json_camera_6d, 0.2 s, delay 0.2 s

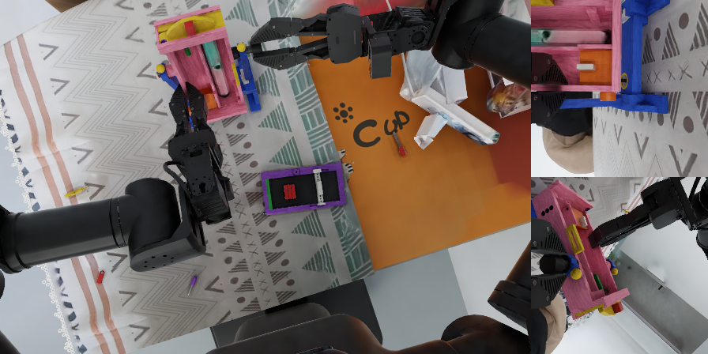R -11 -229 617, -97 8 22, -20 -76 -62, 24. L -151 -162 666, -23 -84 48, -97 26 -1, 7. Camera 808, 1 1 -100
{"right": {"position": [-0.011, -0.229, 0.617], "rotation": [-0.116, 0.649, -0.752, -0.204, -0.756, -0.622], "gripper": 0.024}, "left": {"position": [-0.151, -0.162, 0.666], "rotation": [0.118, 0.470, 0.875, -0.966, 0.260, -0.009], "gripper": 0.007}}

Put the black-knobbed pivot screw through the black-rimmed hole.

{"right": {"position": [-0.012, -0.229, 0.618], "rotation": [-0.179, 0.399, -0.899, -0.242, -0.904, -0.353], "gripper": 0.000}, "left": {"position": [-0.151, -0.162, 0.666], "rotation": [0.119, 0.470, 0.875, -0.966, 0.260, -0.009], "gripper": 0.000}}
